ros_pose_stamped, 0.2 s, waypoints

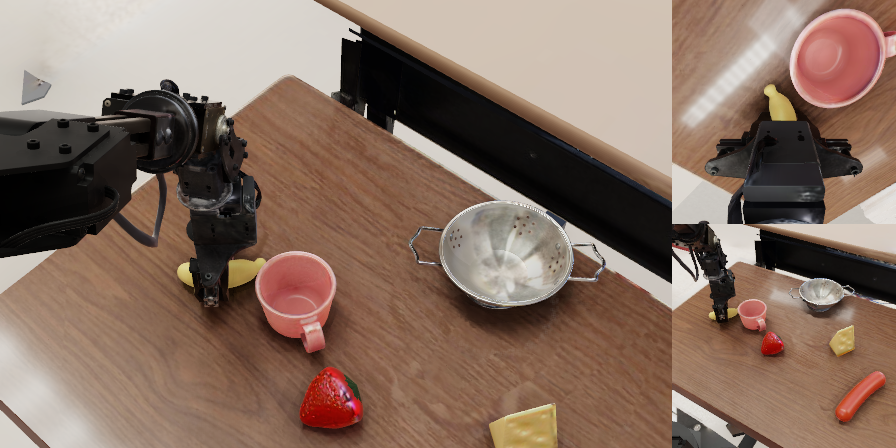R 293 158 14, -5 -2 -100, -74 -68 5, 23. Camera 27 -180 619, 48 39 -79, 63 -78 0
pose: {position: {x: 0.2930, y: 0.1576, z: 0.0140}, orientation: {x: 0.915, y: -0.402, z: -0.020, w: 0.021}}
gripper: {position: 0.0226}

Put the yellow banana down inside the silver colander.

pose: {position: {x: 0.3113, y: 0.1414, z: 0.0592}, orientation: {x: 0.915, y: -0.402, z: -0.007, w: 0.009}}
gripper: {position: 0.0118}
